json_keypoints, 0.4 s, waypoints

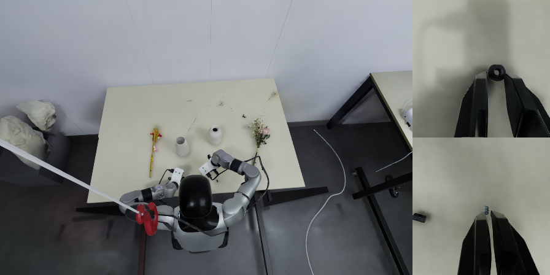R 268 -66 35, -8 30 -95, 84 54 10, 2. L 236 86 20, 55 -31 -78, -42 -90 6, 14. Camera -106 -25 1160, 46 -3 -89, -7 -100 0
{"right": {"points": [277.3, -102.0, 148.9, 258.3, -71.8, 33.8, 276.9, -59.8, 36.0]}, "left": {"points": [170.6, 123.2, 113.4, 228.9, 70.5, 21.2, 243.4, 101.5, 19.0]}}

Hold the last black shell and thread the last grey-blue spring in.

{"right": {"points": [251.5, -97.0, 194.9, 268.3, -57.1, 82.5, 277.5, -41.6, 91.2]}, "left": {"points": [170.5, 129.1, 120.2, 237.5, 47.9, 61.7, 247.9, 63.6, 55.3]}}
